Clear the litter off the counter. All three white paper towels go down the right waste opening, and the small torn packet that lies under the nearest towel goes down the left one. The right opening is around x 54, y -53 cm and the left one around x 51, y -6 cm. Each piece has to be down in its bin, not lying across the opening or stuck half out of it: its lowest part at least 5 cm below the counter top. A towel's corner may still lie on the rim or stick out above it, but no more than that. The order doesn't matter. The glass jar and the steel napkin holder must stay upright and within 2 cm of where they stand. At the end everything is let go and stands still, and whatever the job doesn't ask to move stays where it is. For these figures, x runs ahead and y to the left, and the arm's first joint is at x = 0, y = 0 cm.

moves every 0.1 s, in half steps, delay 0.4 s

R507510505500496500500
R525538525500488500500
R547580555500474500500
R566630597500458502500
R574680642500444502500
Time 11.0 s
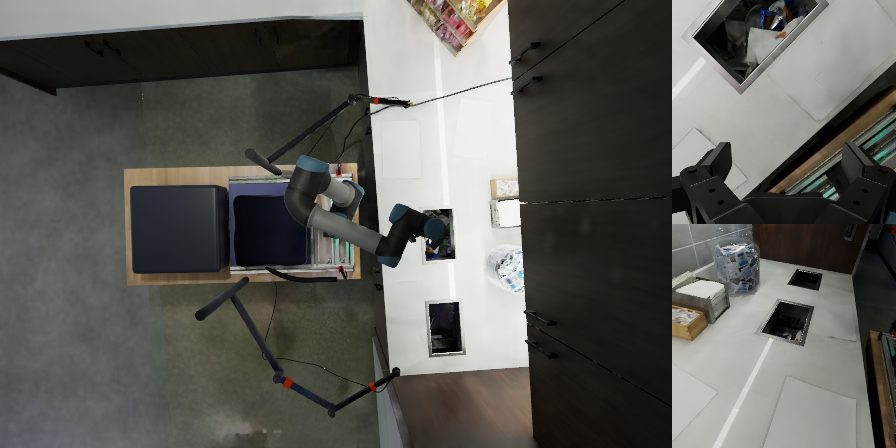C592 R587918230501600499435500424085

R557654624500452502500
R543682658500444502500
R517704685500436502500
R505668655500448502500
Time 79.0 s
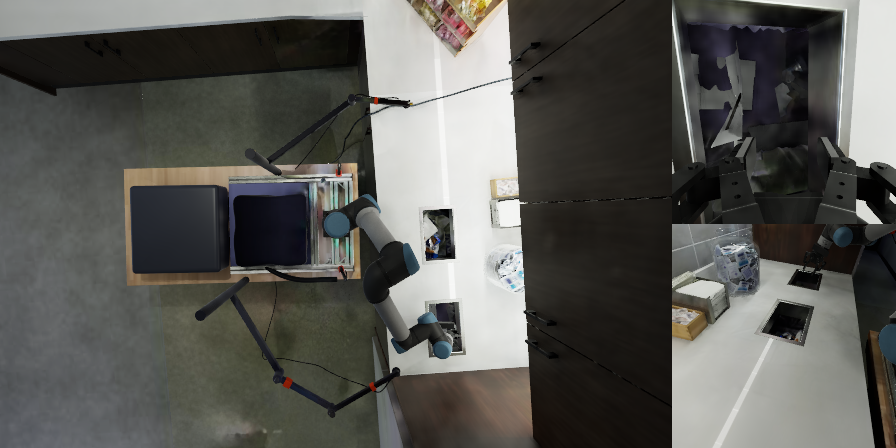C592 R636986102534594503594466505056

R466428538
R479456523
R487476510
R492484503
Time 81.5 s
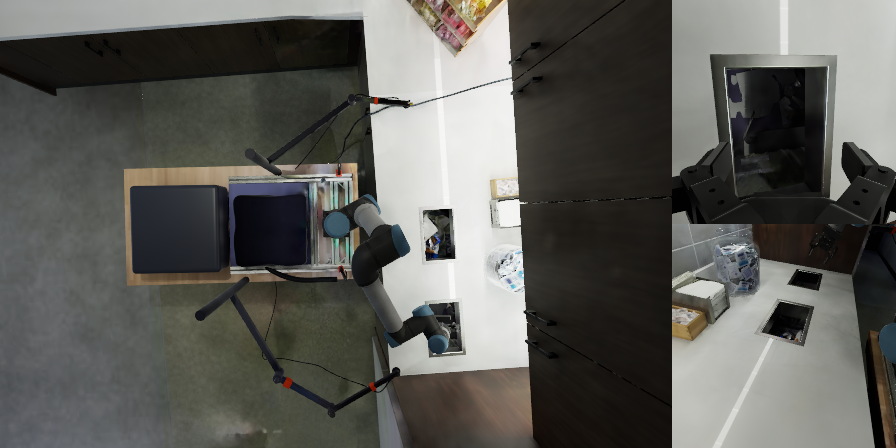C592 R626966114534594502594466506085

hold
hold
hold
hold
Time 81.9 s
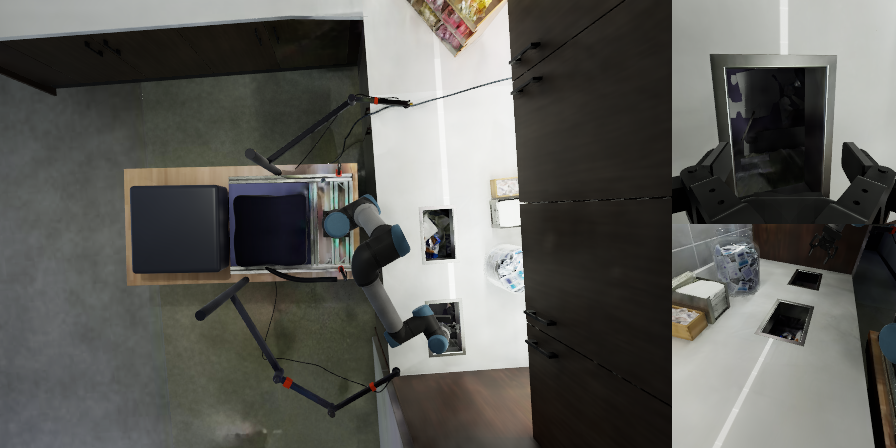C592 R626966114534594502594466506085

hold
hold
hold
hold
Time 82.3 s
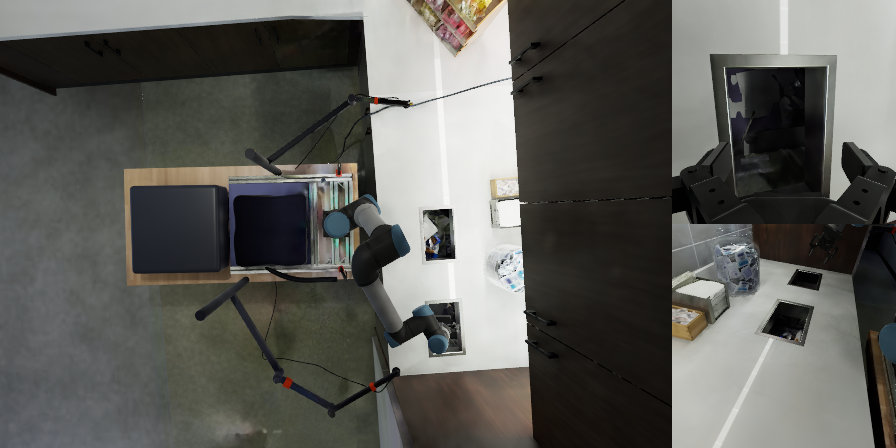C592 R626966114534594502594466506085

done
